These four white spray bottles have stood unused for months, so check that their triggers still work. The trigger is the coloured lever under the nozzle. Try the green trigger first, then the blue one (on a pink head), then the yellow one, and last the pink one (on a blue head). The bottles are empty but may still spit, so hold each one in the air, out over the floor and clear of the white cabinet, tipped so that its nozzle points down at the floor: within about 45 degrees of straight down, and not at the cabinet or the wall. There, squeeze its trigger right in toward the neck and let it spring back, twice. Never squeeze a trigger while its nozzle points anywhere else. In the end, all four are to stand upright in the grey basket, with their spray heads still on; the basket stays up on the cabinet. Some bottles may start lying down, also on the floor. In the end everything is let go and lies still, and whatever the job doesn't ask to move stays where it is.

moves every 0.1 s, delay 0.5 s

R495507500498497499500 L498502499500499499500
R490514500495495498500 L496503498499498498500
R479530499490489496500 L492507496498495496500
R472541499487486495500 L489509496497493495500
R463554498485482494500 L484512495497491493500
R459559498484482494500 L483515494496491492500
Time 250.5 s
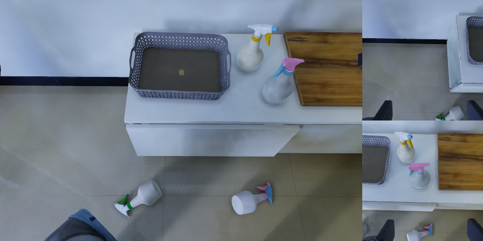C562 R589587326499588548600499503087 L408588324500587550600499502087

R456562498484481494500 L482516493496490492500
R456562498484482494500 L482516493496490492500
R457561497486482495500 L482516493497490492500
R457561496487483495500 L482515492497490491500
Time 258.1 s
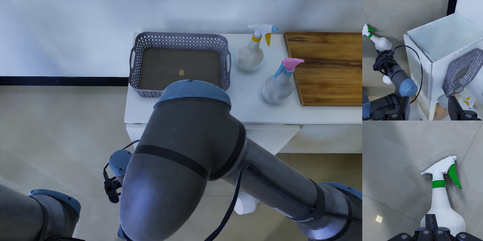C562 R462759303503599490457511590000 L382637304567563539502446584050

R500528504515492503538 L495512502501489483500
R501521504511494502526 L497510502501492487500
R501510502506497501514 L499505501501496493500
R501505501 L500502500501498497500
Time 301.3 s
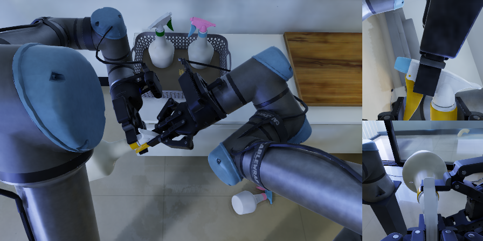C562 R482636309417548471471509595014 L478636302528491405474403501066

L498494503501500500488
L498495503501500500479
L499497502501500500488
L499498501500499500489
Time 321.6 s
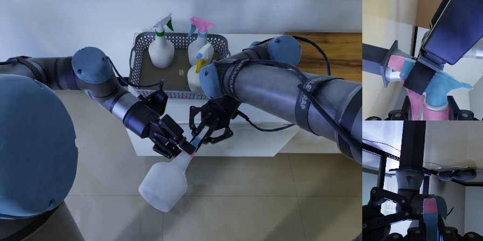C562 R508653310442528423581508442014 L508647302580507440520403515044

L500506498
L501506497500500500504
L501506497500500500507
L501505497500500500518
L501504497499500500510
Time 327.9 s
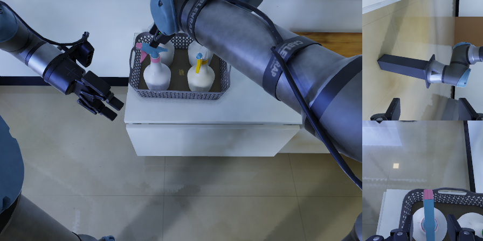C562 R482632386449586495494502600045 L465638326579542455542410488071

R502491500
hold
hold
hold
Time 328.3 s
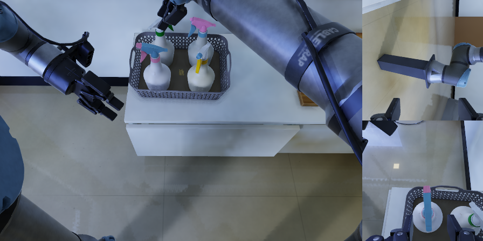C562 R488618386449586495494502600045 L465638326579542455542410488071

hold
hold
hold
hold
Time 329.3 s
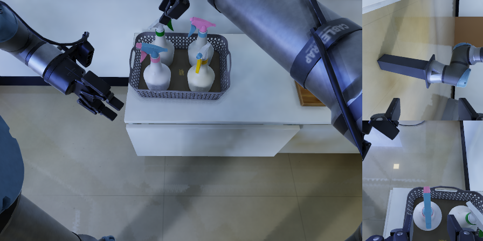C562 R489615386449586496494502600045 L465638326579542455542410488071

done
